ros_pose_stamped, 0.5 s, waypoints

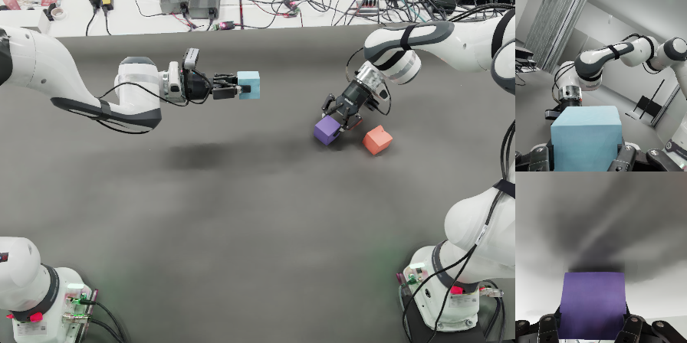R 481 -287 40, -52 62 -59, -78 -63 2, 55. L 502 -23 252, 1 -100 -3, -87 -2 49, 55. Camera -161 -17 1033, 45 -2 -89, -6 -100 0
right_pose: {position: {x: 0.4809, y: -0.2867, z: 0.0403}, orientation: {x: -0.802, y: 0.390, z: 0.413, w: 0.187}}
right_gripper: {position: 0.0547}
left_pose: {position: {x: 0.5022, y: -0.0228, z: 0.2523}, orientation: {x: 0.622, y: -0.358, z: 0.353, w: 0.601}}
left_gripper: {position: 0.0547}

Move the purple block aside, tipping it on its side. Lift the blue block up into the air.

right_pose: {position: {x: 0.4797, y: -0.2791, z: 0.0371}, orientation: {x: -0.799, y: 0.385, z: 0.416, w: 0.201}}
right_gripper: {position: 0.0143}
left_pose: {position: {x: 0.5052, y: -0.0288, z: 0.2552}, orientation: {x: 0.614, y: -0.353, z: 0.352, w: 0.612}}
left_gripper: {position: 0.0141}
